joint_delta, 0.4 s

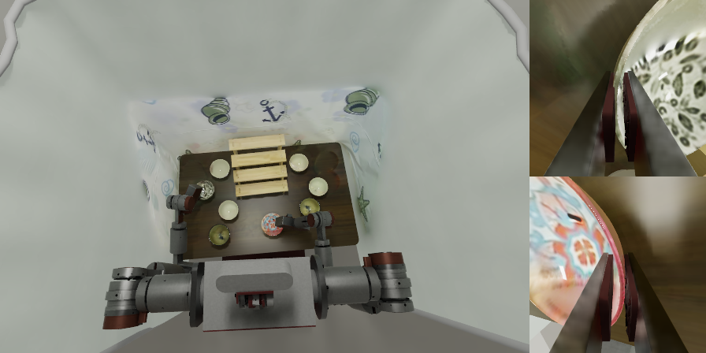R joints 88 -98 -94 -102 15 96 16, 254 -114 44, 6 40 -91, -16 -90 -40, 6. L joints -85 -101 101 -115 4 94 -68, 429 334 50, 29 -17 -94, 82 -47 33, 4. Camera 74 -34 1425, 32 0 -95, -4 -100 -1

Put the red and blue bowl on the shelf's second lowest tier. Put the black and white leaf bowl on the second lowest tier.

R584476507450477616624494 L462483602432549617410496
